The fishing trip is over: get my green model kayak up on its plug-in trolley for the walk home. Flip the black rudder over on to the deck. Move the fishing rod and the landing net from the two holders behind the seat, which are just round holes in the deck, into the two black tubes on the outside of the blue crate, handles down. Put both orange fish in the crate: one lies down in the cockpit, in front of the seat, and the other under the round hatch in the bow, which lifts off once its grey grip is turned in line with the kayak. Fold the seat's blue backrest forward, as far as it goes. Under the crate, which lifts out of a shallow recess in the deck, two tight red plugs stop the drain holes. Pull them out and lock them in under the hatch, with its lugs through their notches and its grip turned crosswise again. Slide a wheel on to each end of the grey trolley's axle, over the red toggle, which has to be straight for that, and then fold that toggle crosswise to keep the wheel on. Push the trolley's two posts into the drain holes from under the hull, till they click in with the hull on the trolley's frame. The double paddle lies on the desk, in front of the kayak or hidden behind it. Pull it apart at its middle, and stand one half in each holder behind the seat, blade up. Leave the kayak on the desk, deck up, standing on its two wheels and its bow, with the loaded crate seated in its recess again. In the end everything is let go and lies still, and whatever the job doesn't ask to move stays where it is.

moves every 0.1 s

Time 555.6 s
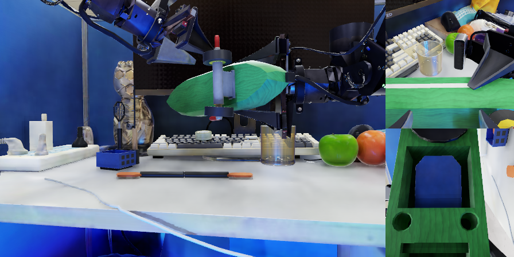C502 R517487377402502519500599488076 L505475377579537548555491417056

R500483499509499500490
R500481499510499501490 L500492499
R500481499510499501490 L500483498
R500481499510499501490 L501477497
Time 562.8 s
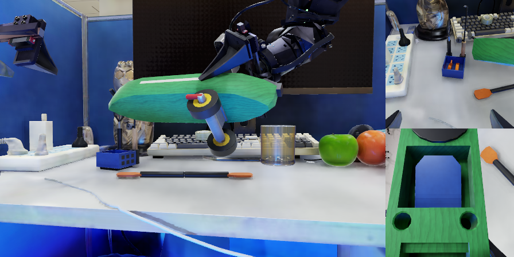C502 R506492367414551490535572560076 L442483360525535590597498474075

R484481488518485498490
R484482488518485498490
R484483488518485499490
R484483489518486498490
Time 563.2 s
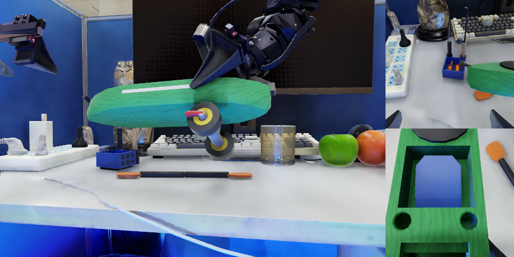C502 R503494363426566487531551580076 L442483360525535590597498475075

R483481490518486498490
R482478490519486498490
R483477489519486498490
R484478490519486498490
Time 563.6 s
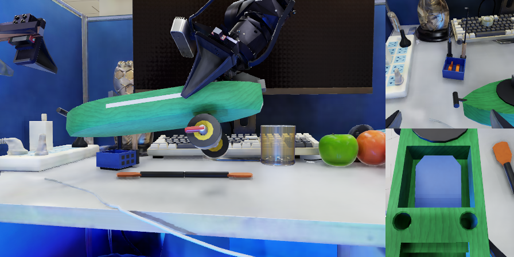C502 R499495360438578490523530593076 L442483360525535590597497475075

R485481492518486498490
R485484493518486497490
R485487493517487497490
R485487492517488498490
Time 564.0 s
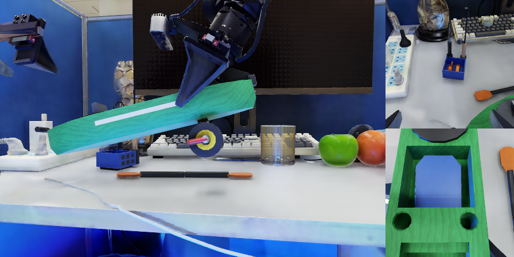C502 R496496356450587496511510599076 L442483360525535590597497475075

R487489495511492502490
R489490498507495505490
R491490501504498507490
R491489501503498507490
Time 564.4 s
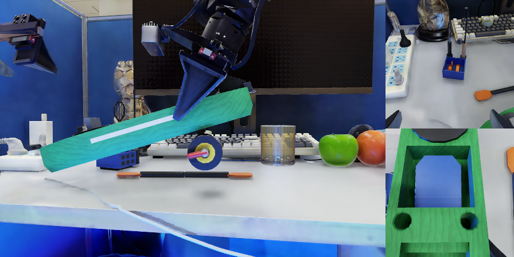C502 R495500355454589498506505600076 L442483360525535590597497475075

R490487500503498508490
R490488500503498508490
R490488499502498508490
R489484500503498508490
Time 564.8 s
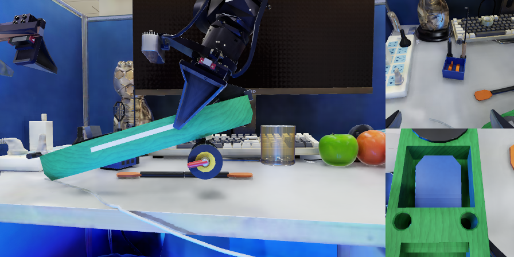C502 R495502355454589499506505600076 L442483360525535590597497475075

R489481500503498508490
R490480500503498508490
R490480499502498507490
R490480499502498507490
R490480499502498507490
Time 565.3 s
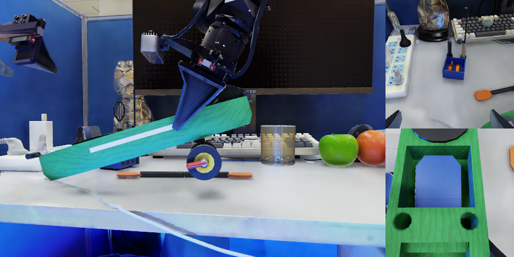C502 R495503355453588499506505600076 L442483360525535590597497475075

R491480500502498508490
R491481500502498508490
R491481500502498507490
R491480500502498508490
R491480500502499508490
R491481500502499508490
R491481500502498508490
R491480500502498507490
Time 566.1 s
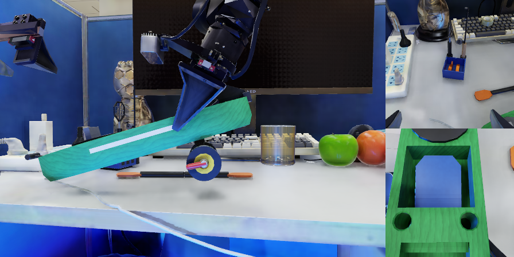C502 R495503355453588499506505600076 L442483360525535590597497475075

R500500500500500500490
hold
R498497500
R493489499500499505490
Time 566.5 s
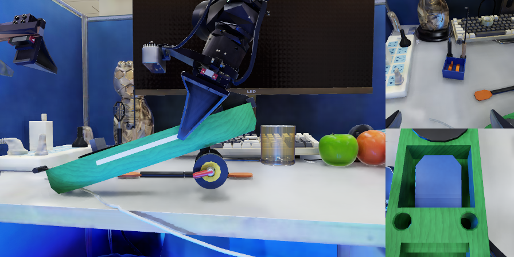C502 R497506355457590499507505600076 L442483360525535590597497475075

R493487499501499505490
R493487499501499505490
R493487499501499505490
R493487500501499505490
R493487499501499505490
R493488499501499505490
R494489499501499507490
R494491499502498510490
R495492499502498511490
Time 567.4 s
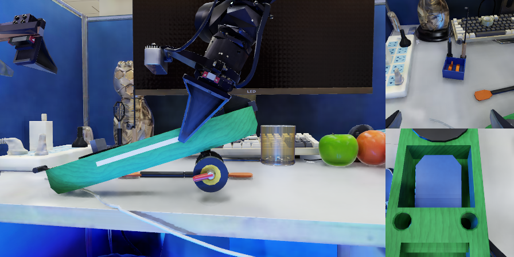C502 R497507355455589499507505600076 L442483360525535590597497475075

R495491500502499512490
R494490500503498511490
R493490500503498511490
R492490501502498510490
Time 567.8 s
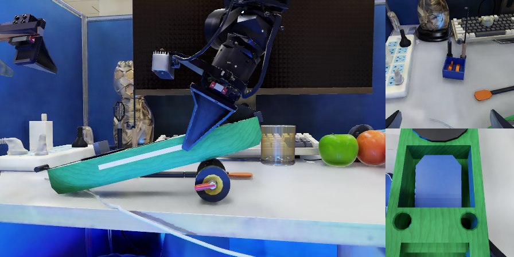C502 R498509354451587500507504600076 L442483360525535590597497475075

R491491501502498508490
R491489501502498507490
R492488500501498507490
R492487500501498507490
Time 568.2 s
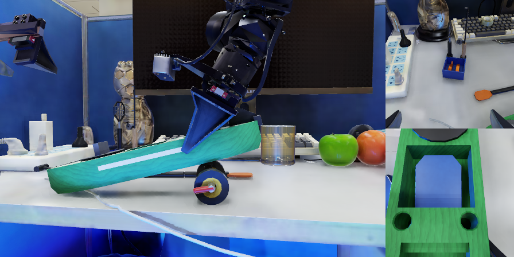C502 R498510355450586501507503600076 L442483360525535590597497475075

R492487499501498507490
R492487499501498506490
R492487499501498506490
R493487500501498506490
R493487500501498506490
R493487499501498506490
R493487499501499506490
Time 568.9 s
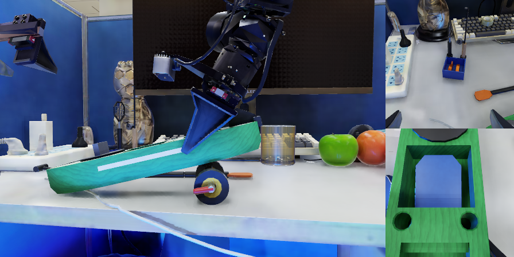C502 R498510355449586501507503600076 L442483360525535590597497475075

R493487499501499506490
R493487500501499506490
R492487500501498506490
R492487500501498506490
R492487500501498506490
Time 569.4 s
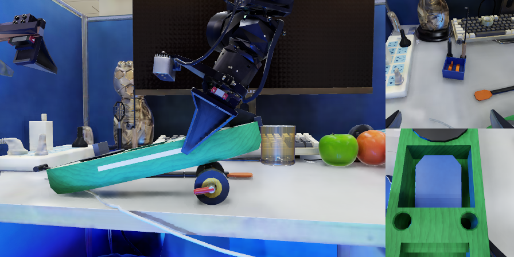C502 R498510355449586501507503600076 L442483360525535590597497475075

R493487500500499506514 L504509512498501501500
R492487500500499506513 L508517523496503502500
R493487500500499506511 L509518528496504502500
R503486500 L510515529497504502500
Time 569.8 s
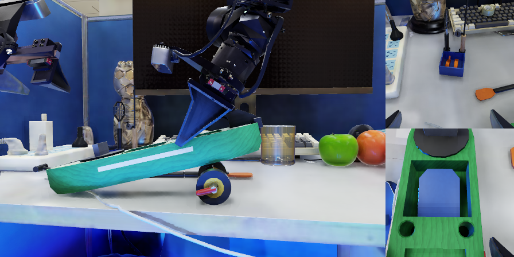C502 R496507355445584501506503600087 L444489366526540588596497472075

R510481499 L511516530497504502500
R513477499 L510516529497504502500
R514476498500499501494 L510517529497505502500
R514476497500499501494 L511517530496505503500
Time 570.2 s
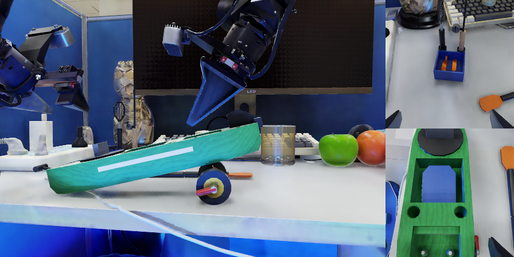C502 R500500355445583502506502600084 L448498379530546583595497468075

R513476498 L510517528496504503500
R515472503500499507460 L510519527496504503500
R518469507499499512460 L511521528495505503500
R519468510500499514462 L511520527495505502500
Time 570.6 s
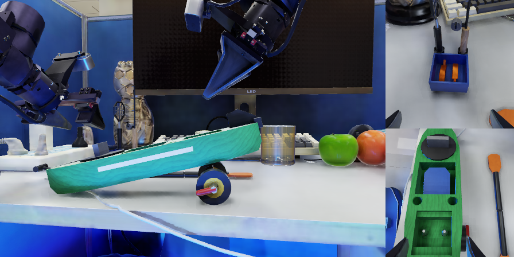C502 R506490358437578502506502600043 L451505390532552579593497464075

R520478516500498515482 L511520526495505502500
R520489521500497516493 L511520527495505503500
R521498524500497516500 L511521526495505503500
R520507526500498515500 L507513514497503502500
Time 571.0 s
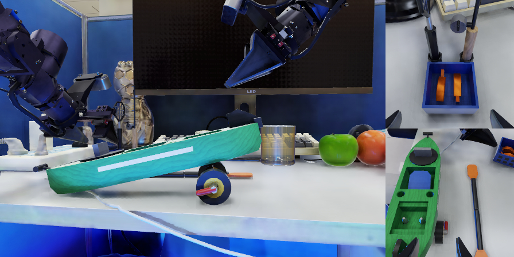C502 R515486367424565503505502600031 L454513400535557575591497460075

R517510527500498515500 L504505503
R512510521500498513500 L502498500
R505518516500498507500 L502497500
R498524513500498504500 L502497500
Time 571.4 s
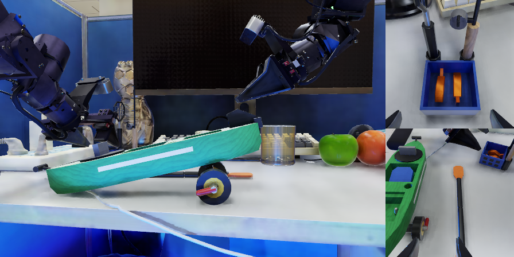C502 R519493376417556502504502600031 L455514400535558574591497459075

R495530513 L502498500
R497522509 L502498500
R497517508 L502498500
R497514507 L502498500
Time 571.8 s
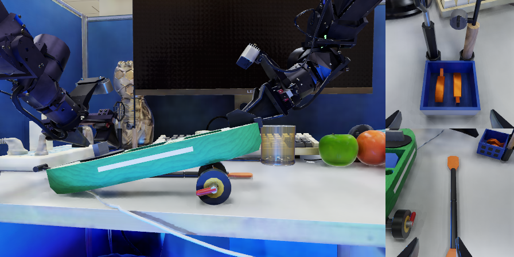C502 R518502380417555502503502600031 L455514400535558574591497459075

R497516506 L502498500
R497513505 L502498500
R497510504
R498508503
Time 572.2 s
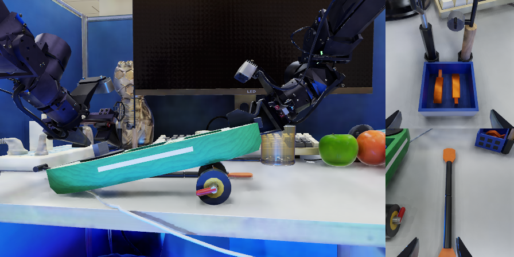C502 R517508382417555502503502600031 L455513400535558574591497459075

R498506502
R498506502
R498506502
R498506502
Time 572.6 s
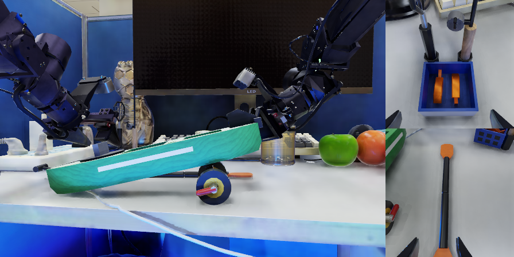C502 R517510383417555502503501600031 L455513400535558574591497459075

R498504501
hold
hold
R499499499
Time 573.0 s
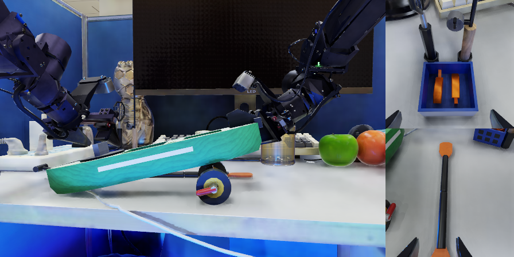C502 R517512384416555502503501600031 L455513400535558574591497459075

R499499499
R500499498
R500499498
R499499498
R500499498
R500499498
R500499498
R500499498
R500499498
R500499498
R494510498498501500500
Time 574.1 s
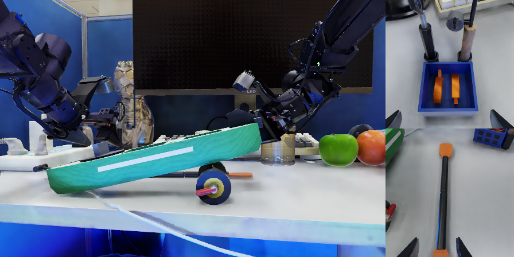C502 R517512383416555502503501600031 L455513400535558574591497459075

R490519499498501498500
R490518500
R492517502
R495516502500502498500
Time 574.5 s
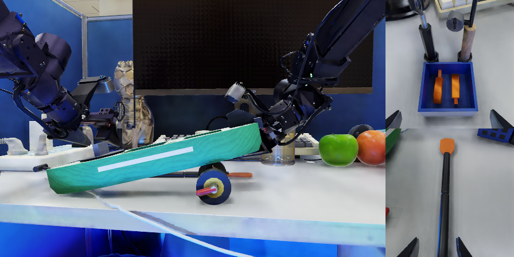C502 R513517383416555501503503600031 L455513400535558574591497459075

R496516502499502497500
R495514502499502497500
R496510502
R496509502
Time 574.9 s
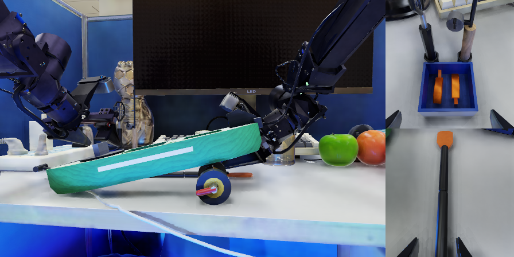C502 R511521383417556502504503600031 L455513400535558574591497459075

R497510501
R497511501
R497510501
R498507501500500498469
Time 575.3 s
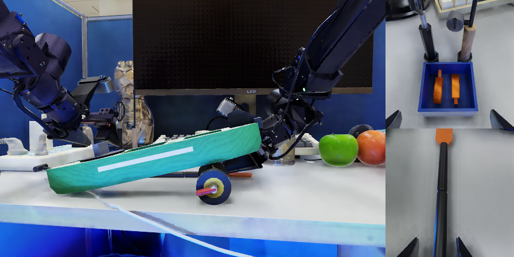C502 R509523383417556501504504600025 L455513400535558574591497459075

R499505501500500499469
R501504501500501499483
R501503501500501499491
R502503501500501498491
